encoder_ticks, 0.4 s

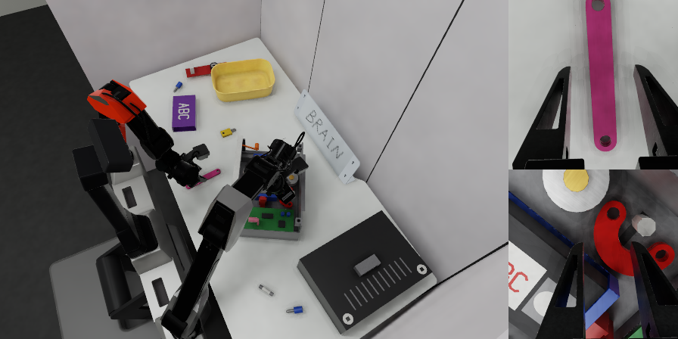R joints 28 132 -118 52 -6 22, 432 -119 100, 41 16 -90, 17 -98 -10, 30. L joints -61 112 -60 24 30 -62, 224 79 42, 56 2 -83, 4 -100 0, 43. Camera 107 -571 1157, 23 45 -86, 90 -45 0
2369,3544,700,2643,1985,2302,30,1352,3319,1360,2325,2393,1338,43

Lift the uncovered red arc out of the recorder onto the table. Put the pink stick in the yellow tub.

2363,3559,702,2634,1997,2283,29,1352,3340,1385,2284,2398,1323,42
